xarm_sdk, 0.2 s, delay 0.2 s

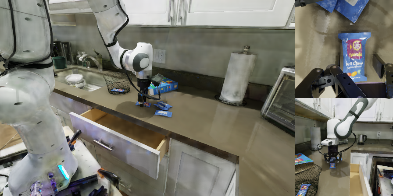R 502 63 14, 0 2 -100, -85 -52 -1, 56. Camera -19 -499 430, 63 64 -44, 72 -70 2
arm.set_servo_cartesian([501.7, 63.2, 13.6, -179.4, 1.0, -58.5])
arm.set_gripper_position(539)

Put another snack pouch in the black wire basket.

arm.set_servo_cartesian([507.5, 62.7, 10.7, -180.0, 0.3, -58.8])
arm.set_gripper_position(0)
